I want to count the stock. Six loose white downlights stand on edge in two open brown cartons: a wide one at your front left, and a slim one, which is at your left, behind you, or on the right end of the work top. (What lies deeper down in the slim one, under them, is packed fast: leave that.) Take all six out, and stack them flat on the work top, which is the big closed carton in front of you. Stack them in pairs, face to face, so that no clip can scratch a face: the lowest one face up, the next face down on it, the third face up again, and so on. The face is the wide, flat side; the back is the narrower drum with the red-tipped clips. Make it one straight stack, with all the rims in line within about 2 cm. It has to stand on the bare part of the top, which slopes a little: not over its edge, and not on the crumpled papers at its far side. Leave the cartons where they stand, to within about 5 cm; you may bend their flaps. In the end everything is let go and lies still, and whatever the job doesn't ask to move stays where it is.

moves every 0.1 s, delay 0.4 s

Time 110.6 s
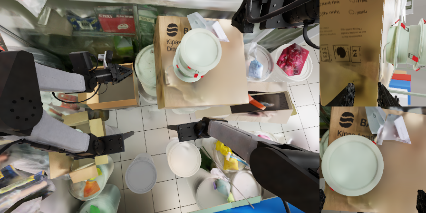C580 R560560313498584554599494514094 L470639309583539541543410497026

L446558438485500524500
L447553435485502523500
L448549434484504522500
L449545432484506521500
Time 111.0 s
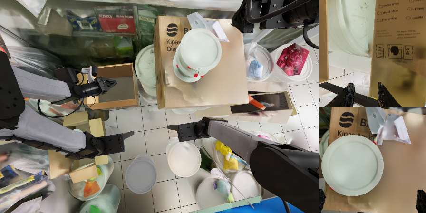C580 R560560313498584554599494514094 L447657300564560548566425508026

L449541433484508521500
L452537429485509520500
L456534426485509518500
L461529421485510517500
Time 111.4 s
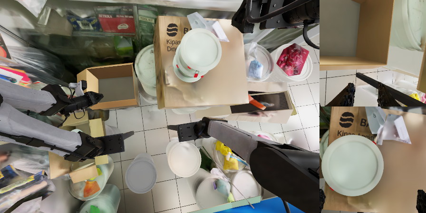C580 R560560313498584554599494514094 L421674282539582542584449520026

L463526421485511517500
L466520419487513519500
L469516418488515520500
L480508420489512518500
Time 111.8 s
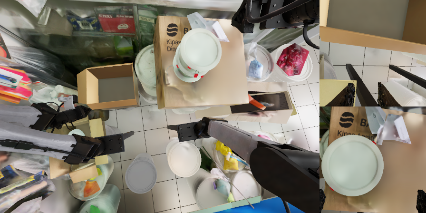C580 R560560313498584554599494514094 L402684261520593531593472525026

L493503425490509514500
L496502445492506510500
L493502462495504506500
L478505481497504506500
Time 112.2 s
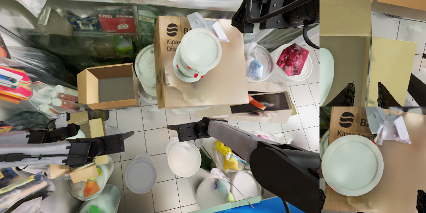C580 R560560313498584554599494514094 L387688238500598520597495524026

L464508491498504506500
L465513496499503504500
L474517499500502501500
L490520504501502497500
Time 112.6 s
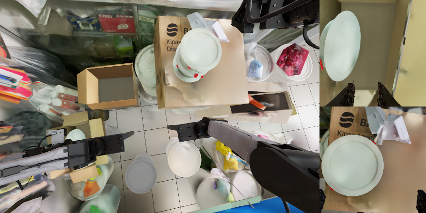C580 R560560313498584554599494514094 L382689222489598513597508523026

L501522507501502495500
L510516508502501494500
L514509507502501495500
L514504508501501495500
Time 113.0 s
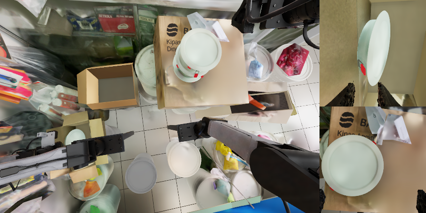C580 R560560313498584554599494514094 L366693219480597511596517520026

L514503508501501496500
L514503507501501496500
L513503508502501496500
L514503507502501495500
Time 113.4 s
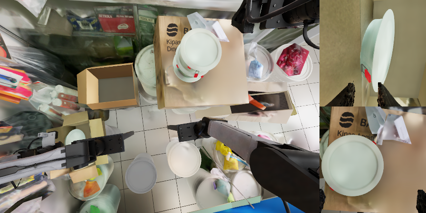C580 R560560313498584554599494514094 L365696218481598511597516520026

L514503507502500495500
L512503505502500496500
L510502504501500497500
L507502503
L505501502
L503501501
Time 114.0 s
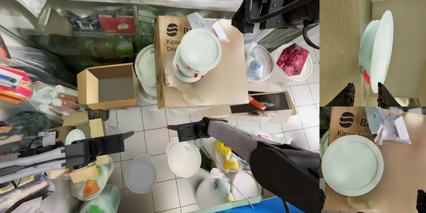C580 R560560313498584554599494514094 L367696219482598512597515519026

L502500501
L502500501
hold
hold
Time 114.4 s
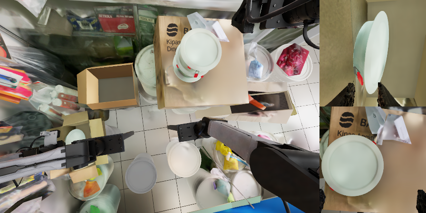C580 R560560313498584554599494514094 L368697220484598512597514519026

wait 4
L498504501
L496508501501500499500
L492515502
L485519503501502500500
L483518503
L486516503500502501500
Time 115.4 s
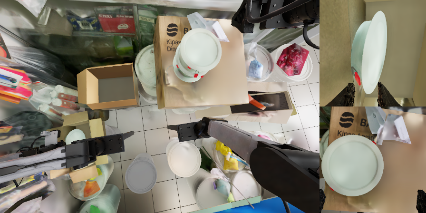C580 R560560313498584554599494514094 L369698220486598512597512519026

L490514502
L490514502500501501500
L490512501
L489512501500501501500
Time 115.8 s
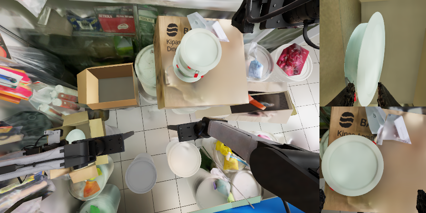C580 R560560313498584554599494514094 L368704221488598513598509518026

L493511501
L496510501
L495502500
L491499499
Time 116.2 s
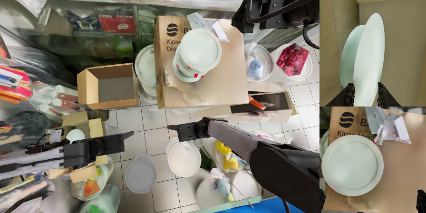C580 R560560313498584554599494514094 L367708222489598514598509517026

L491499499
L491499498
L492499499
L495500499
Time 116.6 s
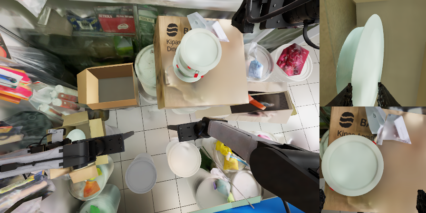C580 R560560313498584554599494514094 L368710223491599514598507517026

L497500499
hold
hold
hold
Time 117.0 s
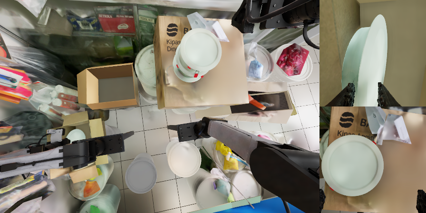C580 R560560313498584554599494514094 L366709222489598514598509517026

hold
hold
L506500501500500500474
L510499501500500500474
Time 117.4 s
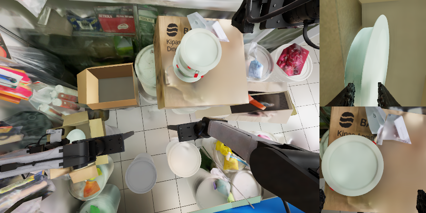C580 R560560313498584554599494514094 L365709222489598514598509517026

L515499502500500500490
L517498502500500501494
L518493503500500499494
L518488503500500498494
L519472502500500497495
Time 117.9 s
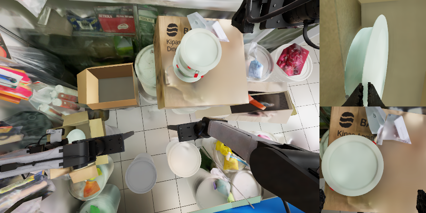C580 R560560313498584554599494514094 L366709222489598514598509517007

L517456502500500497496
L512434501500500499500
L511422501500500499500
L510419507502502502500
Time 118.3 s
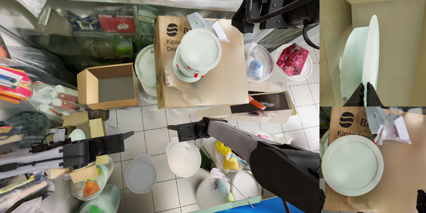C580 R560560313498584554599494514094 L376707224494599515599503517003

L513421514505503503498
L516429534511510505498
L517436553517516507498
L521446571522523508498
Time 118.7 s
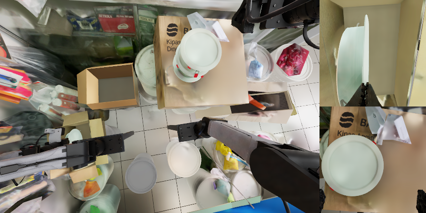C580 R560560313498584554599494514094 L377684224492599515599506516003

L525451581525528508498
L530454585526530508498
L531453586527532509498
L535451584529532510498
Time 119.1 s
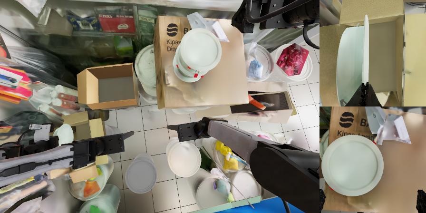C580 R560560313498584554599494514094 L380666236487596526599512505003

L537449582530532510498
L542446578531533511498
L543443576532533512498
L546438572535532514498
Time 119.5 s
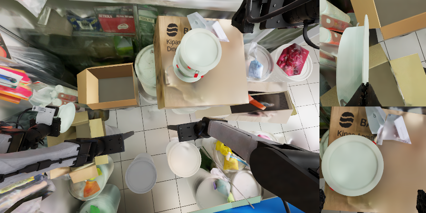C580 R560560313498584554599494514094 L391653265496585553594521472003

L547434570537532515498
L552429564539532515498
L555425561541532515498
L559421552542532515498
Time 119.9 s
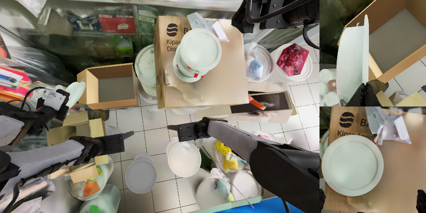C580 R560560313498584554599494514094 L405643284512572568580534450003

L563419546542532514498
L566416538543532513498
L569415531543532512498
L572415524543532511498
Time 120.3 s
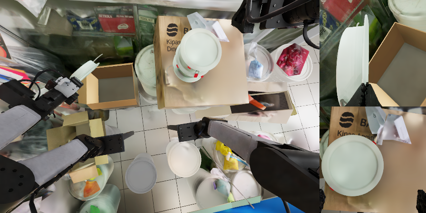C580 R560560313498584554599494514094 L427627302534550580553560440003

L573413519543532511498
L574411517544532510498
L574409515545531509498
L577414512545531508498
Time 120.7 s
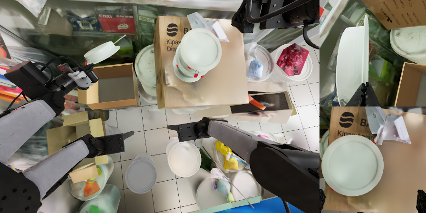C580 R560560313498584554599494514094 L447614310555534576532576444003

L579423508543530507498
L581433505542529506498
L582439503543528504498
L584448500543525503498
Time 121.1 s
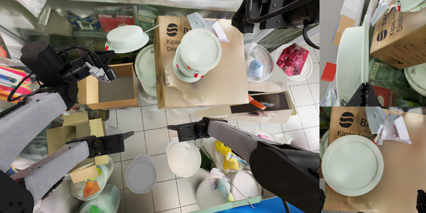C580 R560560313498584554599494514094 L473597314578518560510591460003

L585455499544523502498
L580469496540520500498
L574479497536517499498
L551493500526510498498
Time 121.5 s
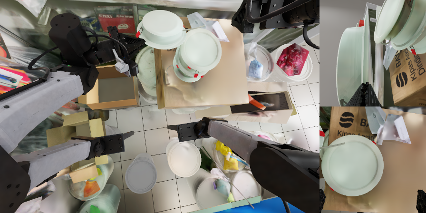C580 R560560313498584554599494514094 L501587315593511534496598482003

L534501504519505498498
L514499508514500497498
L504495512513497496498
L500482513514497495498
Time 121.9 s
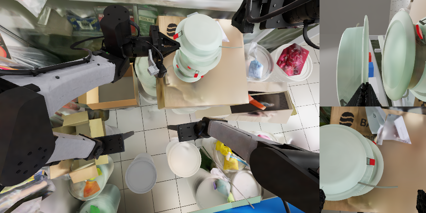C580 R560560313498584554599494514094 L529592311599511509489599502003

L499479512513496495498
L500478510512497495498
L500478510512497495498
L500478510512497495498
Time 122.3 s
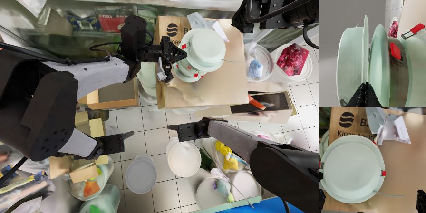C580 R560560313498584554599494514094 L531598311599513507487599503003

L500478510512497495498
L500478510511497495498
L500479508511497495498
L500482506509498496498
L499487503507499497498
L499491501504500498498
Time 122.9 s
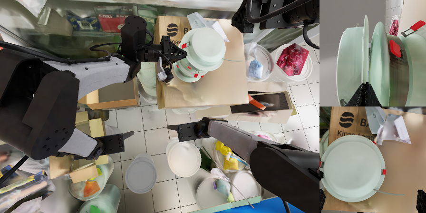C580 R560560313498584554599494514094 L531597312599512509487599505003

L499494500
L499496500
L499497500
L499498500
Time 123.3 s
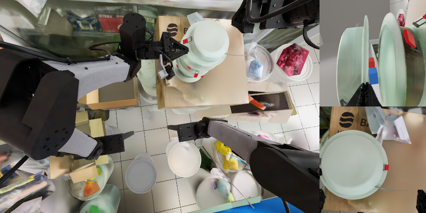C580 R560560313498584554599494514094 L532594313599509511490599512003

L499498500
hold
hold
hold
